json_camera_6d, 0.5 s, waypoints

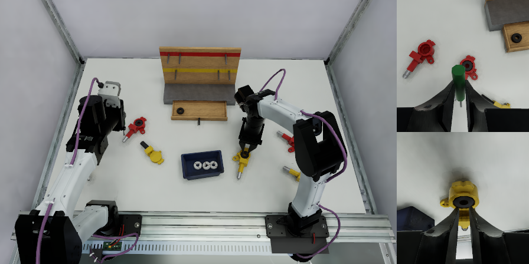R 175 66 993, 0 52 85, 95 27 -17, 14. L -260 -61 913, 13 -53 84, 99 14 -7, 15. Camera 938, 0 -50 -87
{"right": {"position": [0.175, 0.066, 0.993], "rotation": [0.316, -0.810, 0.493, 0.949, 0.268, -0.168], "gripper": 0.014}, "left": {"position": [-0.260, -0.061, 0.913], "rotation": [0.080, -0.838, -0.540, 0.988, 0.140, -0.070], "gripper": 0.015}}

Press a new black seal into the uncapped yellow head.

{"right": {"position": [0.174, 0.060, 0.985], "rotation": [0.315, -0.819, 0.480, 0.949, 0.273, -0.158], "gripper": 0.013}, "left": {"position": [-0.259, -0.061, 0.913], "rotation": [0.081, -0.838, -0.540, 0.988, 0.140, -0.070], "gripper": 0.000}}
